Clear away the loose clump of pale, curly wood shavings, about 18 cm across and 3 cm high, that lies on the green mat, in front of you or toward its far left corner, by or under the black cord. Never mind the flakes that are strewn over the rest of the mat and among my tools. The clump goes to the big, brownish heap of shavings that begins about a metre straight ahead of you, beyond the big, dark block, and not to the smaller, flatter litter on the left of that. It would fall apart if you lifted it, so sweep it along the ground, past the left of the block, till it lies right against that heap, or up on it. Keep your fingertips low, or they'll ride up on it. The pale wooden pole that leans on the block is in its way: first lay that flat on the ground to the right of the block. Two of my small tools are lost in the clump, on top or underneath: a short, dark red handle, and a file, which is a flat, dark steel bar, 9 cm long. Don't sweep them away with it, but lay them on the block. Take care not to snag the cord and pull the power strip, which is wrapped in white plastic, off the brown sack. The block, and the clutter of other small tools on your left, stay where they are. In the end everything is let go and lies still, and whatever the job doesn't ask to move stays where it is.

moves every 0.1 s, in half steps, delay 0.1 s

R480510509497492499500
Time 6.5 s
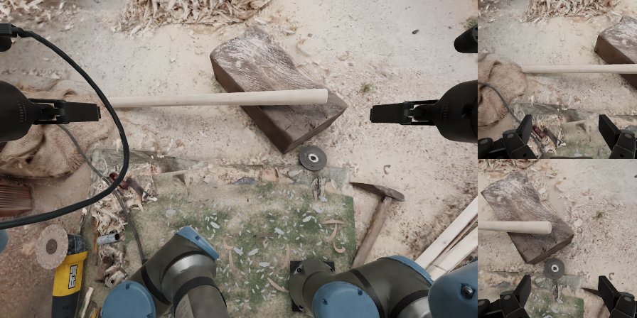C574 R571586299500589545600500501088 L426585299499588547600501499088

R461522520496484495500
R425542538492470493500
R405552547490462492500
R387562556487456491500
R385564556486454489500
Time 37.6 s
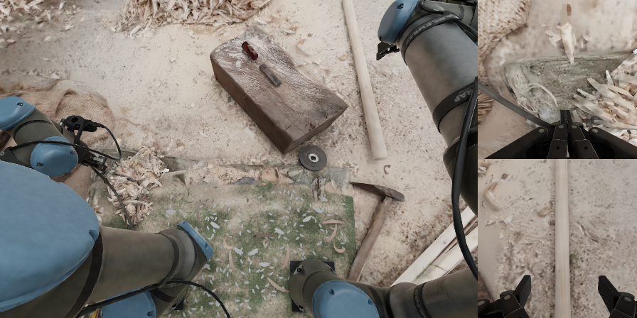C574 R620640377500597525600500499088 L384677295506599487598492483000

L530512498500504500500
L549496497500506500500
L557494500500508500500
L566494501498508501500
L572494500498510501500
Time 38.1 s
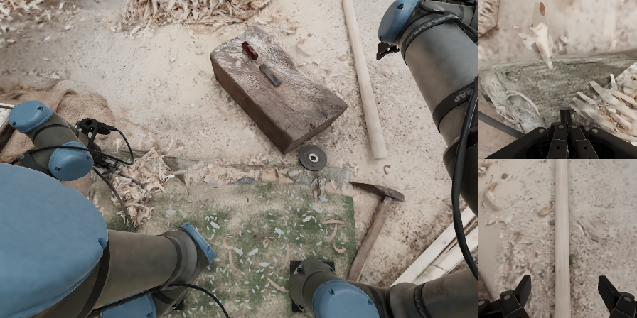C574 R620640377500597525600500499088 L392680294506599487597492479000

L575494501499510503500
L575494501499510503500
L569494502499508503500
L563496502498508501500
L551496501498506501500
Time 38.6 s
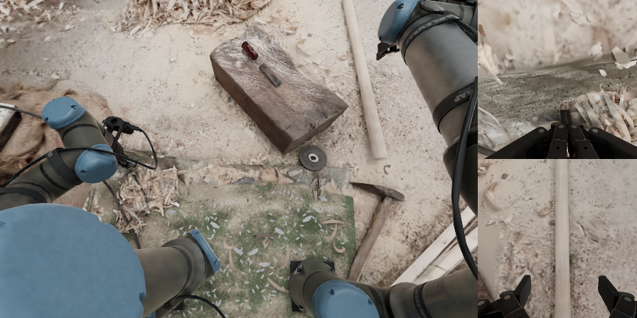C574 R620640377500597525600500499088 L408678295503599486596493472000

L542498501498506501500
L519464503500502500540
L502432504500502500540
L521406484500490500540
L555410457498482501540
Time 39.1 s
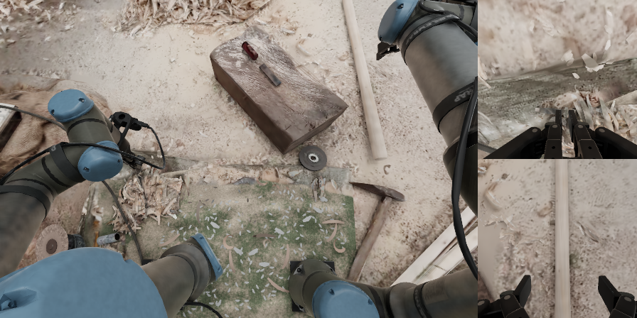C574 R620640377500597525600500499088 L414670295502599485595493470019

L589444429497454499540
L599480418495436498540
L602508410495422498539
L600510411493422499527
L596512412493422499515
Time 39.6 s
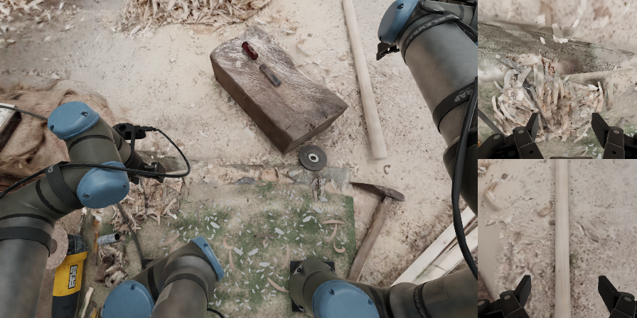C574 R620640377500597525600500499088 L434662279509598484599492511079

L595514415493422499500
L578510430496438500500
L563508445497450499500
L531504473499476498500
L514502487499488498500
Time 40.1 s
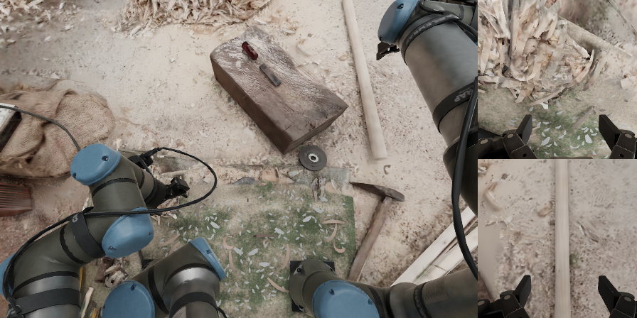C574 R620640377500597525600500499088 L451664263518598487582493557088

hold
hold
hold
hold
L474504481497518499500
L448506462497536497500
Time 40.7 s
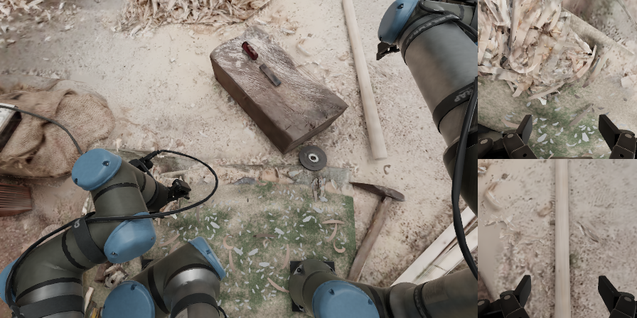C574 R620640377500597525600500499088 L452664262518597487580492559088

L417510439496556495500
L408512432496562495500
L426532443496550495500
L452550462498532496500
L482562484499512498500
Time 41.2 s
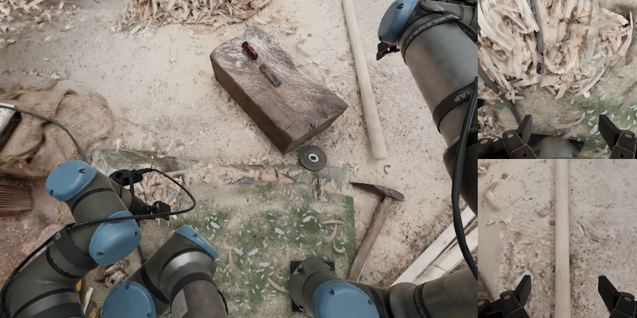C574 R620640377500597525600500499088 L436668250515596478596491525088

L493560494
L500554500
L502550499
L491530515
L483514530503500501500
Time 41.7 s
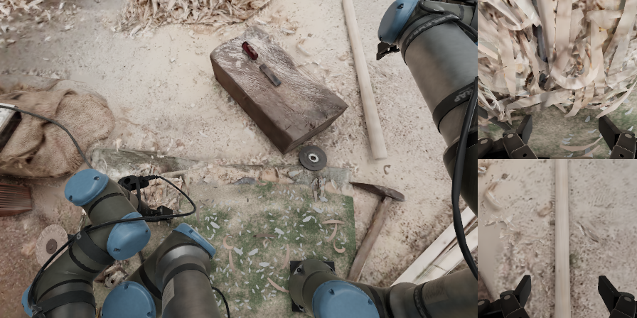C574 R620640377500597525600500499088 L434681249514596477597491521088

L466500542505512502500
L457500541505524502500
L448500550505536502500
L444500556506540504500
L446500566508544503500
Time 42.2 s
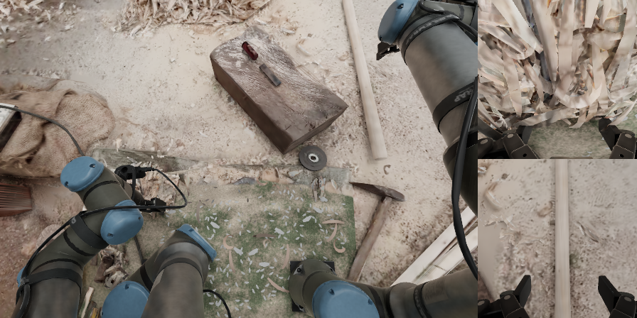C574 R620640377500597525600500499088 L425681258510597479599491506088

L450500569505544502500
L458500576505542502500
L461500579505540502500
L470498584504536500500
L473498587504532500500
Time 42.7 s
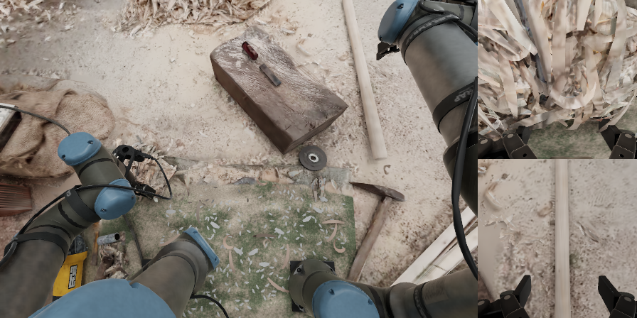C574 R620640377500597525600500499088 L415681275502598482596494473088

L482498587504526500500
L489500586505524498500
L496500579504516498500
L501500570504512498500
L505500555
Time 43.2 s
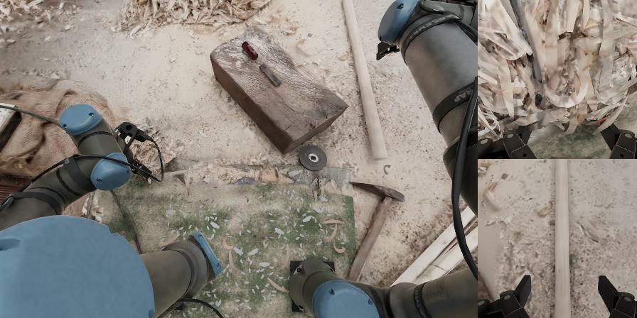C574 R620640377500597525600500499088 L412681293499599485590494456088

L504500549
L503502527
L501502513
hold
hold
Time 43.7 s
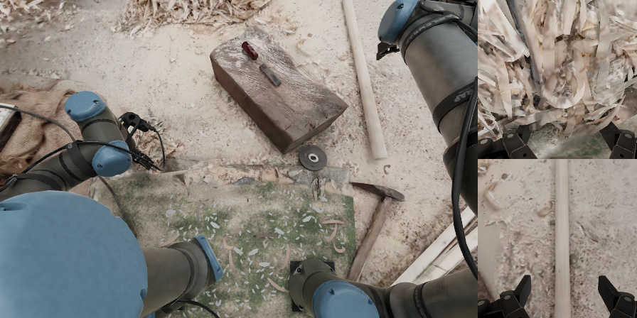C574 R620640377500597525600500499088 L412681301499599486589494455088

L498500516502502499500
L497502532501504497500
L495502553504508498500
L497502561504512498500
L497502576504514498500
L499502584504514498500
